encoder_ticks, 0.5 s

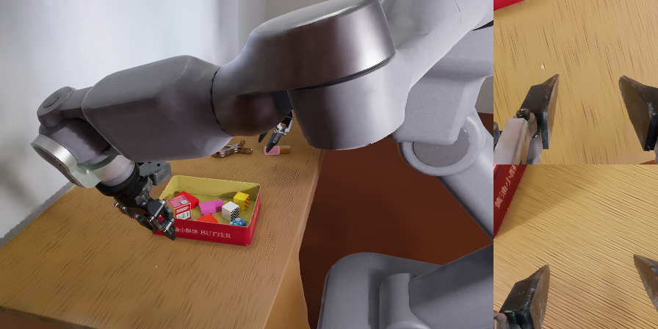R joints -9 27 -61 126 94 -32 43, 356 -118 101, 37 26 -89, 55 -84 -2, 64. L joints -12 -26 62 -77 -21 -12 73, 436 342 137, -11 -41 -91, -97 26 0, 45. Camera 121 877 643, 24 -83 -51, -96 -28 0
1949,2354,1353,3483,3114,1683,2536,64,1911,1751,2751,1171,1814,1908,2880,45

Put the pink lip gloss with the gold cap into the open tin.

1929,2132,1338,3496,3090,1687,2415,65,1911,1751,2751,1171,1814,1908,2880,45
